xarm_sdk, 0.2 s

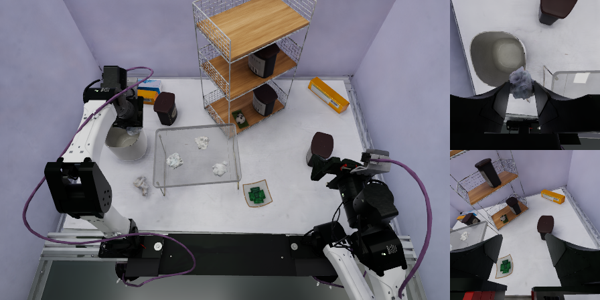R 182 -293 287, 100 2 -9, -1 -96 -27, 91. L 369 317 190, 47 7 -88, 2 -100 -7, 43. Camera -156 -10 940, 49 2 -87, 0 -100 -2
right.set_servo_cartesian([181.7, -292.5, 286.6, -109.4, -73.7, -70.4])
right.set_gripper_position(850)
left.set_servo_cartesian([369.0, 316.6, 190.0, -175.7, -27.8, -0.7])
left.set_gripper_position(401)

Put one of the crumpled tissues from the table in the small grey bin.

right.set_servo_cartesian([181.7, -292.6, 286.9, -109.2, -73.7, -70.6])
left.set_servo_cartesian([381.0, 342.6, 194.8, -175.6, -30.4, -2.7])
left.set_gripper_position(349)
